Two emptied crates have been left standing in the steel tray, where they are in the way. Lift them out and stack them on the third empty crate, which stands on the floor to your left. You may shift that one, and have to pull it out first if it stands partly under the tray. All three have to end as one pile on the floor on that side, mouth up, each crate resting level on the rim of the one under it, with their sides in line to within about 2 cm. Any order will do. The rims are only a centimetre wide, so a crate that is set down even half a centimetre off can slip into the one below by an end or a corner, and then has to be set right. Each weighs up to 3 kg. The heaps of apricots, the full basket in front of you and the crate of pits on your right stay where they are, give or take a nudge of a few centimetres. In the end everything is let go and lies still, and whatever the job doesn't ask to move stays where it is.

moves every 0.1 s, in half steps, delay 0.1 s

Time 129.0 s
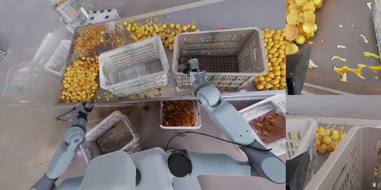C565 R520669372474517595597500526066e586673224 L347691321481548586598499522065e311669183

R438508621490510497500 L548448548500508502500
R437510617486506496500 L546456548498506500500
R439510613482502496500 L542466550496502499500
R439512611476498495500 L538472551496500499500
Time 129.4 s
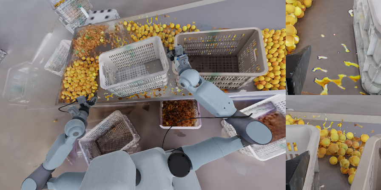C565 R504671399480526595598499521066e578669260 L359682330487550586599500516065e311658200

R441516603470494494500 L536484551494498499500
R443516600469494494500 L532490550494496499500e524442568
R457512583474496495500 L527494544496496499500e523448555
R465512570478496495500e426426559 L518496537496496499500
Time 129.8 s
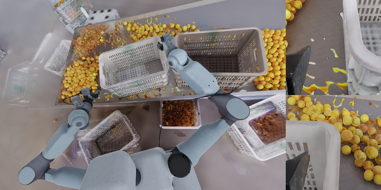C565 R490675418477546586596499526066e563663283 L367679340486554583599500517065e315648214

R484512548484498498500e448420532 L511498526
R499500536491500495500 L508498519498498500500
R507500521 L503500508
R501500508 L499500504
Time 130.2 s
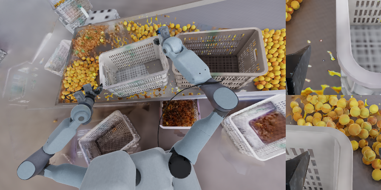C565 R485677426476554580596500529066e554652291 L369679344485555582598500518065e317644220

hold
hold
hold
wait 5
R500510502496500499479 L501508510496500499480
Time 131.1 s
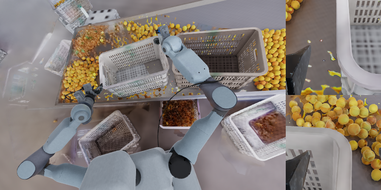C565 R485677427476555580596499529066e552651291 L369679344485555582598500518065e318643221

R499518506494502499479 L497516520492500499480
R500534512487502494485 L493536537486500496485
R502548518481502494500e444430513 L489550551480500495500
R509550521485504492500 L488560549480500497500
